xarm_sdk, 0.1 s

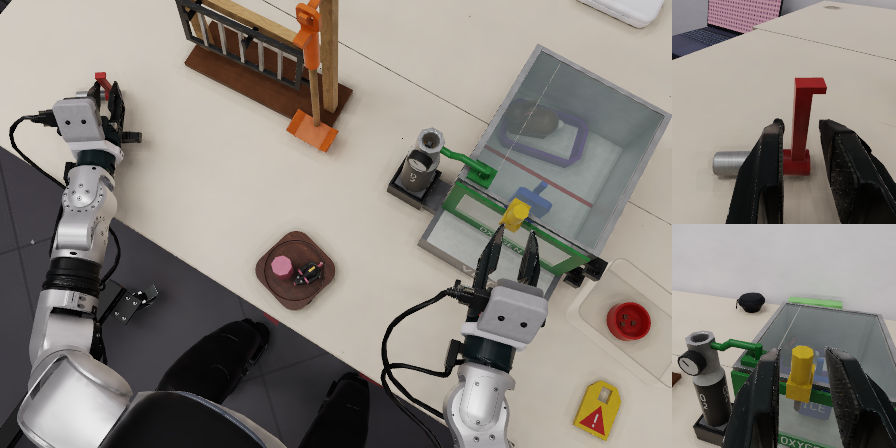R 356 -121 227, 97 26 -1, 26 -97 4, 27. L 309 442 42, 82 54 -16, 55 -83 4, 21. Camera 145 -36 849, 20 12 -97, 52 -85 0
right.set_servo_cartesian([356.1, -121.4, 226.9, 105.6, -87.3, 89.2])
right.set_gripper_position(278)
left.set_servo_cartesian([308.9, 442.4, 42.3, 166.5, -80.5, 47.0])
left.set_gripper_position(219)

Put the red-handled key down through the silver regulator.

right.set_servo_cartesian([356.1, -121.3, 227.1, 102.6, -87.3, 92.2])
right.set_gripper_position(289)
left.set_servo_cartesian([319.8, 451.5, 37.3, 174.0, -80.9, 39.8])
left.set_gripper_position(229)
